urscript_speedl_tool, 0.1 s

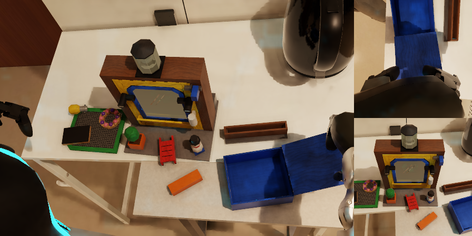R 155 610 234, -26 96 -3, 3 3 100, 44, tips -31 55 128, -29 106 123, -56 44 54. L -415 539 286, 28 94 -21, 58 1 81, 32, tips 7 67 131, 4 106 135, 43 41 59. Camera 708, -17 86 48, 98 20 0

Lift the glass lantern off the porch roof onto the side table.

speedl(in_tool([0.203, 0.092, -0.106, 0.14, -0.12, -0.33]), a=5) # right
rq_move(118) # right
set_thumb([0.000, 0.000, 0.000]) # right
set_index([0.000, 0.000, 0.000]) # right
set_middle([0.000, 0.000, 0.000]) # right
speedl(in_tool([0.000, 0.000, 0.000, 0.00, 0.00, 0.00]), a=5) # left
rq_move(182) # left
set_thumb([0.000, 0.000, 0.000]) # left
set_index([0.000, 0.000, 0.000]) # left
set_middle([0.000, 0.000, 0.000]) # left
